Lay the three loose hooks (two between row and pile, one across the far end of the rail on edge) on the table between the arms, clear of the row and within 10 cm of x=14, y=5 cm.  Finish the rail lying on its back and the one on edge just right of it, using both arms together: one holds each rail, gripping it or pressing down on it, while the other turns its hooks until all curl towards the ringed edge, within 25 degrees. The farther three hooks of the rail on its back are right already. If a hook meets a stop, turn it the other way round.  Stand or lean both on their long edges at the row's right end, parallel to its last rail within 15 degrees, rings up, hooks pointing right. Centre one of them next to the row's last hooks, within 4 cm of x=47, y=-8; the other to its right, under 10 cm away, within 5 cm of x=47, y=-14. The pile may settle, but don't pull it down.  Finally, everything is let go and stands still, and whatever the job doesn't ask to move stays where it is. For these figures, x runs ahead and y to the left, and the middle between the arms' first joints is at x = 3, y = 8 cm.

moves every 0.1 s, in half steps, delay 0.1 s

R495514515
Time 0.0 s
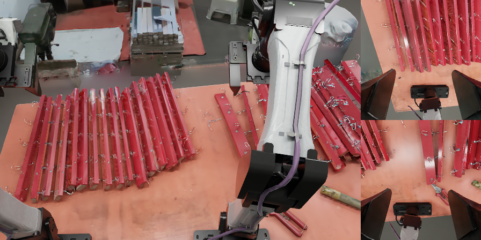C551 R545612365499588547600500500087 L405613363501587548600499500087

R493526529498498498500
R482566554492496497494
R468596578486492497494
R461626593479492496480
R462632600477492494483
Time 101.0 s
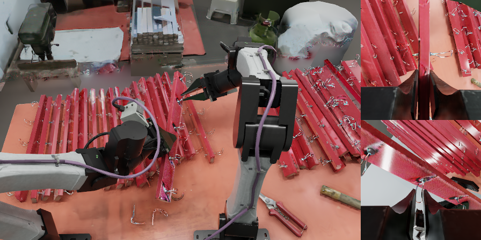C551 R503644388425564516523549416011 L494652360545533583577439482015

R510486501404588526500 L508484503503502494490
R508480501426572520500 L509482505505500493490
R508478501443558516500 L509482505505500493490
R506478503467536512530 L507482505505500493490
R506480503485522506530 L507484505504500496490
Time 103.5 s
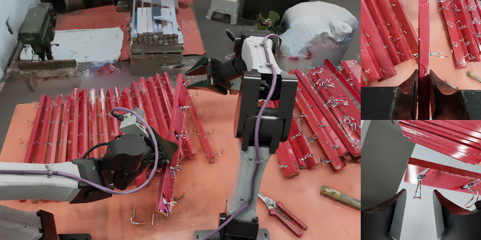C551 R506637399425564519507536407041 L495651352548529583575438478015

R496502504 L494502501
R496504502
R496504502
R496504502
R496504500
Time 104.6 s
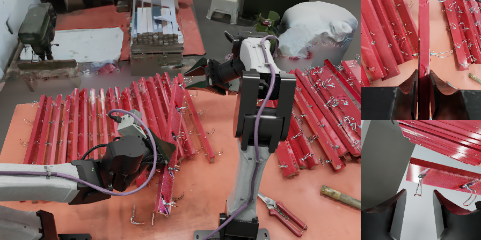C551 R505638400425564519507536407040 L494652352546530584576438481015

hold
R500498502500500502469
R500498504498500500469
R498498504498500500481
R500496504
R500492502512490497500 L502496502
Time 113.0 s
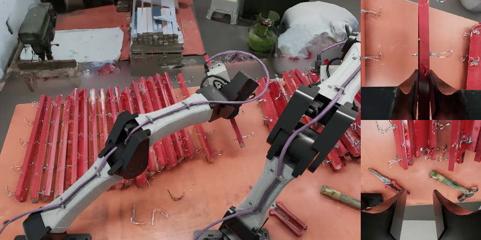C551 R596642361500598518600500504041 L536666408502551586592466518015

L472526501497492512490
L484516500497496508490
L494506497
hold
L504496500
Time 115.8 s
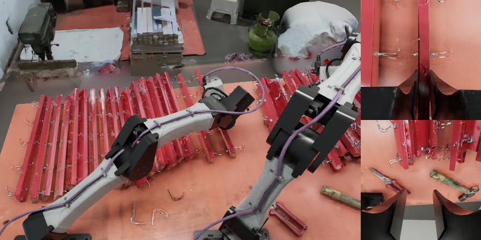C551 R596643361499598518600500504041 L531682407492556583595478524015

L496514498
L494516499
L496514498
L496512498
L498508498
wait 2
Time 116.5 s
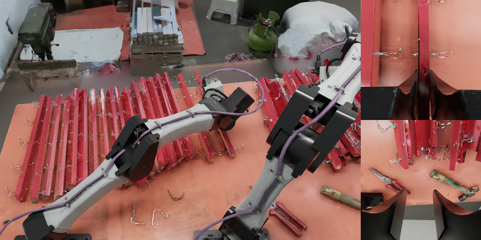C551 R596643361499598518600500504041 L531684407491556583595479525015

hold
hold
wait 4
L498502500500500502514
L498502500500500502512
L498502500500500502510
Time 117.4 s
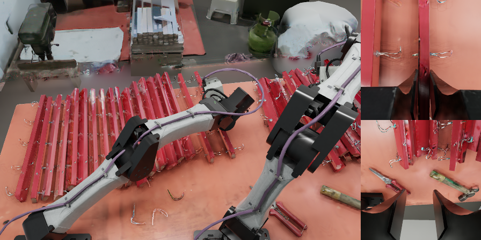C551 R596643361499598518600500504041 L530684408490555583594479525026

hold
L502496498
L504488498500502498500
L504468500501502494509
L506450501503502492509
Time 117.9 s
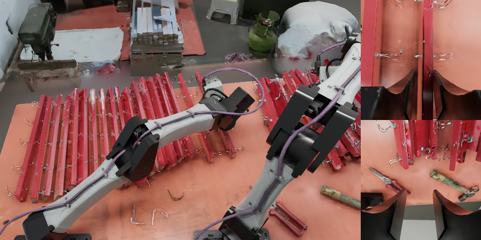C551 R596643361499598518600500504041 L530683408490554583594479525029

L508422501505502487516
L510394503508504483511
L504366502508506483508
L498342500508508481500
L477342494503514488500
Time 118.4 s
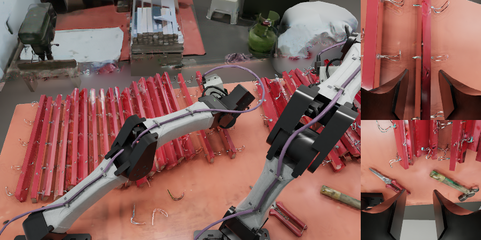C551 R596643361499598518600500504041 L531678408491553584594476525046

L459360488498520498500
L435386479491526507500
L423400474487530509500
L413412461483536512500
L413412455485538510500
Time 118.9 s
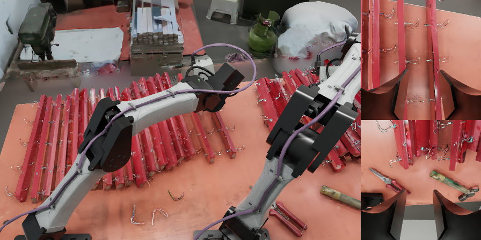C551 R596643361499598518600500504041 L516659404494558581597485518046

L412418443485540510500
L411426435487542509500
L410442427487544507500
L407454423487542507500
L422464430490540505500
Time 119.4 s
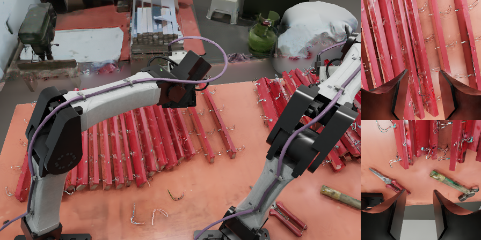C551 R596643361499598518600500504041 L493651392499567574600499501046

L435470436492536503500
L461478452496530498500
L476480464498524496500
L494480479499520492500
L501480486501516490500
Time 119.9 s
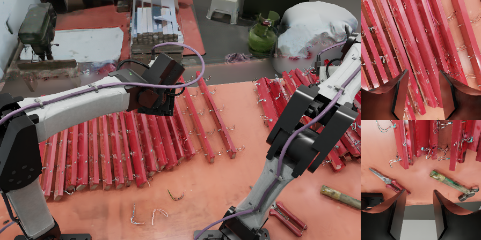C551 R596643361499598518600500504041 L483650384503571570599506490046

L505478489501512488500
L505476489503510488500
L505474489503510488500
L505474489503510488500
L505474491503508490500
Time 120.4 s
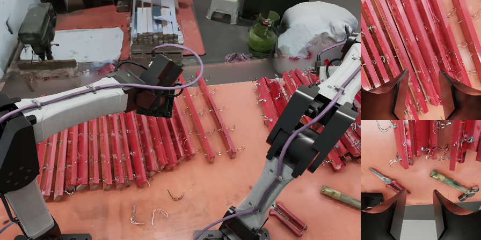C551 R596643361499598518600500504041 L483650383505571570599505487046

L506482497503506492500
L504494498
L502506498
L500506498
hold
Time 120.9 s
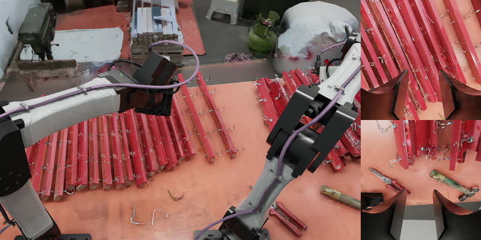C551 R596643361499598518600500504041 L484647383511570571599501484046

hold
hold
hold
hold
hold
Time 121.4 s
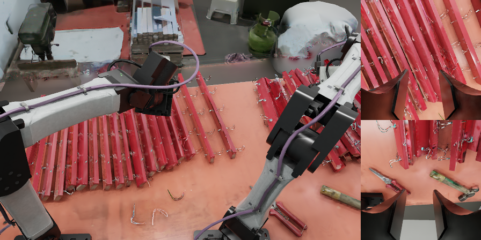C551 R596643361499598518600500504041 L484647383511570571599501484046

hold
hold
hold
hold
hold
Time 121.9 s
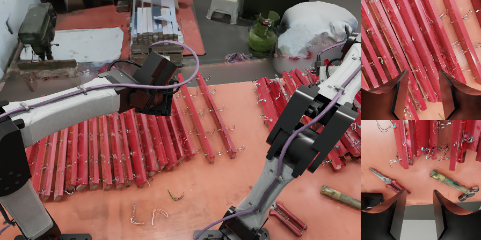C551 R596643361499598518600500504041 L484647383511570571599501484046

hold
hold
hold
hold
hold
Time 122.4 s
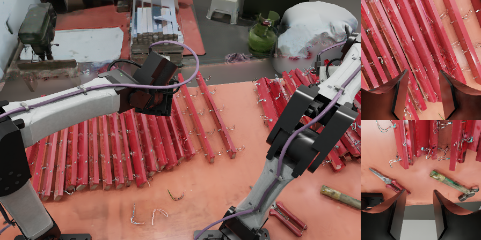C551 R596643361499598518600500504041 L484647383511570571599501484046

done
